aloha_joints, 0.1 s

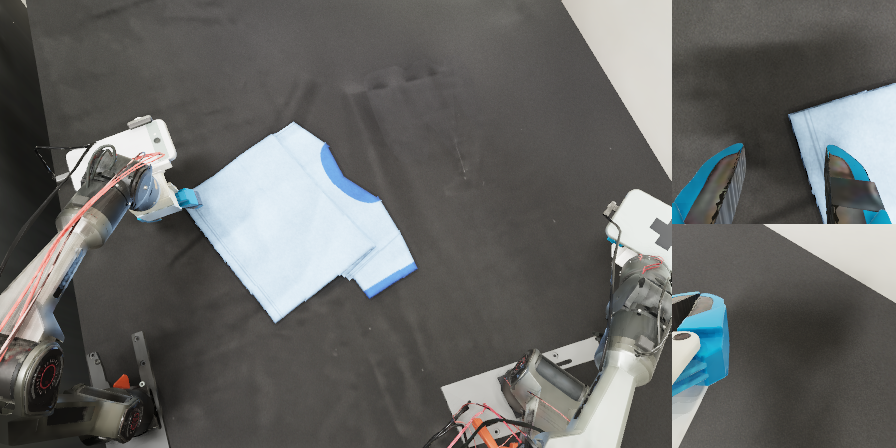R joints -59 52 -27 1 24 136, 234 -509 88, 51 -49 -70, -67 -74 4, 0. L joints 57 91 -61 10 54 99, 341 254 41, 23 9 -97, 28 -96 -2, 56. Camera -23 -18 952, 33 -1 -94, -6 -100 -1
[0.987, 1.592, -1.063, 0.177, 0.937, 1.721, 0.42, -1.031, 0.899, -0.470, 0.012, 0.423, 2.380, 0.00]

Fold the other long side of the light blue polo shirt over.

[0.889, 1.529, -0.995, 0.331, 0.892, 1.520, 0.42, -1.031, 0.899, -0.470, 0.012, 0.423, 2.380, 0.00]
